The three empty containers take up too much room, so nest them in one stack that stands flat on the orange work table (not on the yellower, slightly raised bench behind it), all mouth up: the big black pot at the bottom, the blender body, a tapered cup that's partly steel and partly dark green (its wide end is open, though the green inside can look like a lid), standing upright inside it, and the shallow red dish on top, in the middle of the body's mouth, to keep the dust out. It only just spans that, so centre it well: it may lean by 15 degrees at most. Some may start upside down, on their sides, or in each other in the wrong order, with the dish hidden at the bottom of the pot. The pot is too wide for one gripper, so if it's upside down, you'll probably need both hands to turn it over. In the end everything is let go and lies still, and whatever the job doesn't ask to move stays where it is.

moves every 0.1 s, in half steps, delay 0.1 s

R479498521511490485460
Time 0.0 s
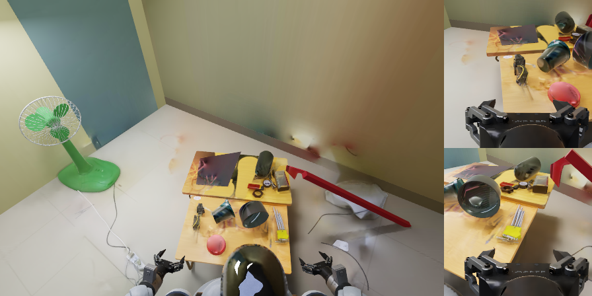C547 R592798355480560578597500525102e582756209 L434796358525557578595499470102e444763214

R458496540523480471460
R434494551530472465460e534490504
R427494557532468461471e545496514
R422502554532466461483
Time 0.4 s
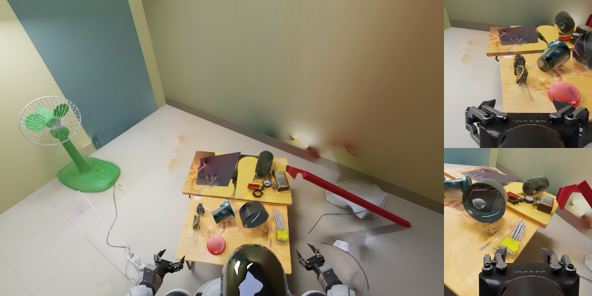C547 R585797364481550585589472536058e586756211 L434796358525557578595499470102e444763214

R425498559534468460492
R427500559532470461500
R425496561532468461500
R427496561534468460500
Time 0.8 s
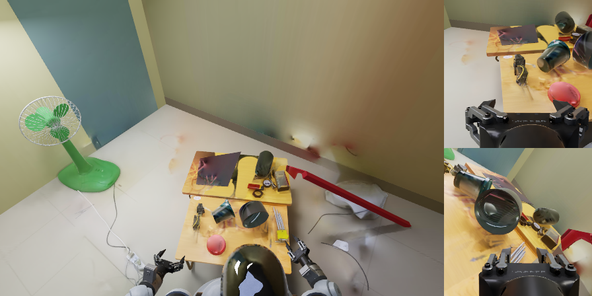C547 R571796375474536590565438543046e593760217 L434796358525557578595499470102e444763214

R431496561534468458500
R431498561534468458500
R431494563536468458500
R431494563534468458500
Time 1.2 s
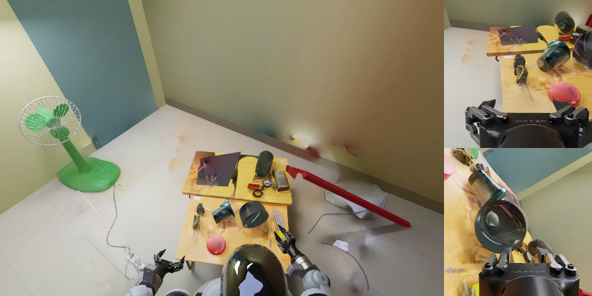C547 R557795387463522590532412535046e601767231 L434796358525557578595499470102e444763214

R431494563534468458500
R444492555529474467500
R456496546523480473500
R475496527513490485500
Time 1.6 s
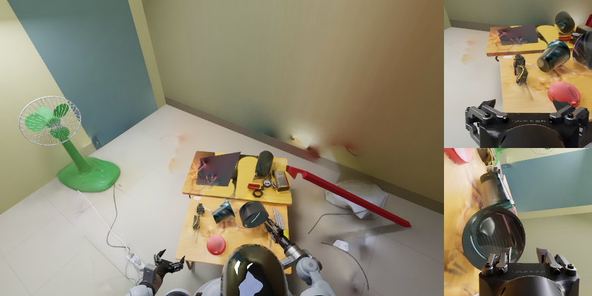C547 R545794398450515585500402518046e607773246 L434796358525557578595499470102e444763214

R490498510
hold
hold
hold
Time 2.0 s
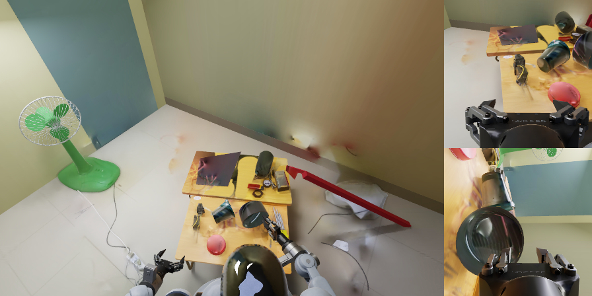C547 R543794400448514584496401514046e607775251 L434796358525557578595499470102e444763214

R479506533502498502500
R457510564
R451508572
R459504566
R470504549
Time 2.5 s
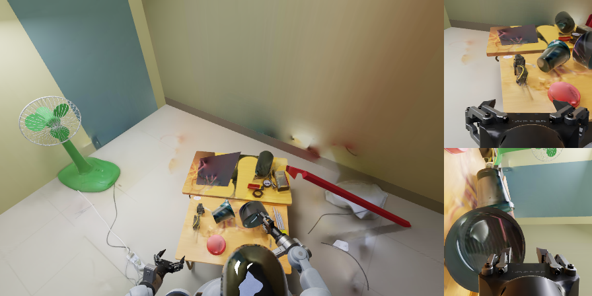C547 R535796411447513584496401513046e602781260 L434796358525557578595499470102e444763214

R478504537
R489502519
R496502508
hold
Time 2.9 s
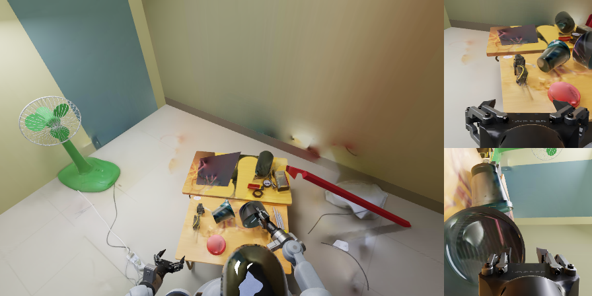C547 R532796417447513584497401513046e599784267 L434796358525557578595499470102e444763214

hold
hold
hold
R500500500502500500460
R500500500502500500460
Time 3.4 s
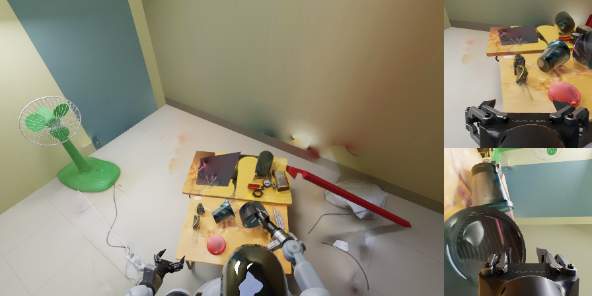C547 R532796417447513584497401513041e599784267 L434796358525557578595499470102e444763214

R500502500500500500465
R500500498500500500485
R500500498500500500494
R502500500500500500494
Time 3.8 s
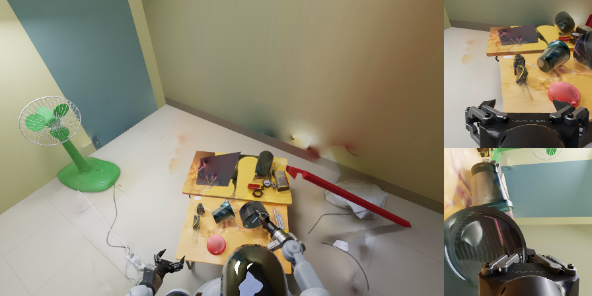C547 R532796417447512584497401512007e599784268 L434796358525557578595499470102e444763214

R502500500500500500494
R498496500486500495494
R494490500470500491494
R492486502459500488494
R492488502455500486494
R492494504455498484494
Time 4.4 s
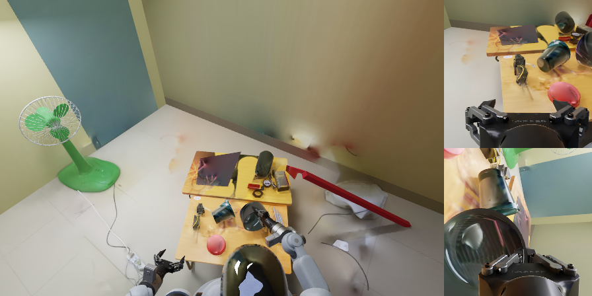C547 R531796417449535578491407536007e600784274 L434796358525557578595499470102e444763214

R488496505455498484494
R488504507455498486494
R484508507455498486494
R488512509455500486494
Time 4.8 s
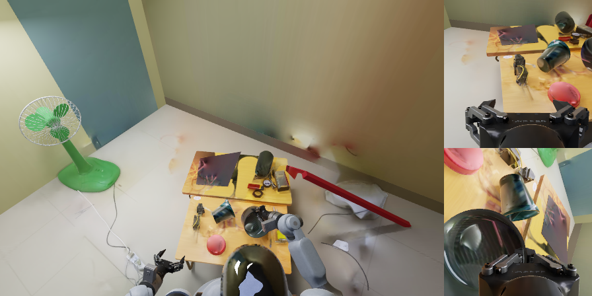C547 R530800415455567559481428567007e599783294 L434796358525557578595499470102e444763214

R486512509457500488494
R486516507457500488494e505446618
R488522505455500486494e517428619
R500528504455498482494
